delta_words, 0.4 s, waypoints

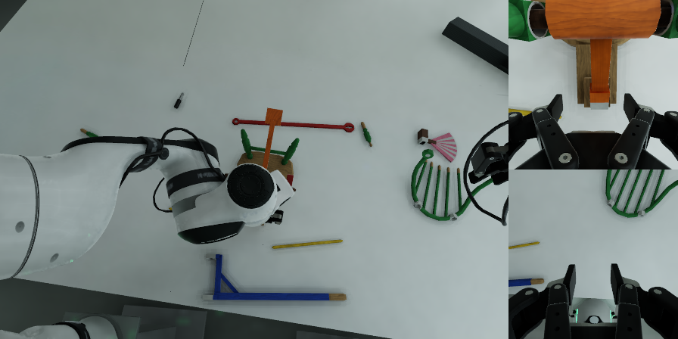R 424 446 211, 0 100 0, 100 0 -8, 39. L 5 711 219, 3 98 17, 98 1 -20, 77. Camera 756, 1 89 45, 100 -1 0

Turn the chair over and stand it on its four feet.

R right 0 open 1 L right 5 away 3 tipaway 0 close 1
